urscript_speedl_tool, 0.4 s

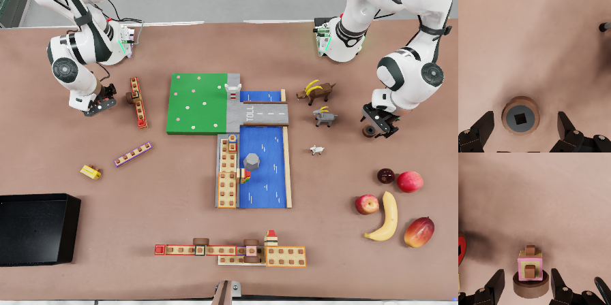R -537 997 587, -15 95 26, -87 0 -49, 60. L 549 1015 458, -3 100 -1, -53 0 85, 80. Camera 1047, -2 94 33, 100 2 0

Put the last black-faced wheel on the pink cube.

speedl(in_tool([-0.001, -0.001, 0.014, 0.00, 0.00, 0.00]), a=5) # right
rq_move(84) # right
speedl(in_tool([0.000, 0.000, 0.015, 0.00, 0.00, 0.00]), a=5) # left
rq_move(30) # left
